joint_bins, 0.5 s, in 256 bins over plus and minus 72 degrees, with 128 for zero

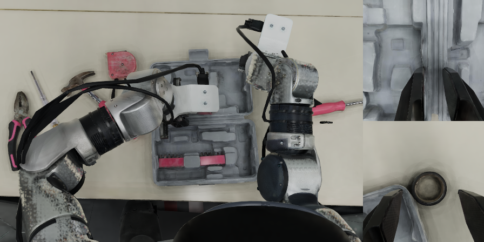R joints -61 7 -23 34 18 70 -41, 392 -85 42, 47 -12 -88, -22 -98 1, 55. L joints -56 36 -56 2 -8 53 -54, 279 53 30, 6 -34 -94, -99 -12 -2, 16. Camera 76 46 728, 27 2 -96, 7 -100 0

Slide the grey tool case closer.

128 128 128 128 128 128 128 171 130 130 125 120 129 128 128 8
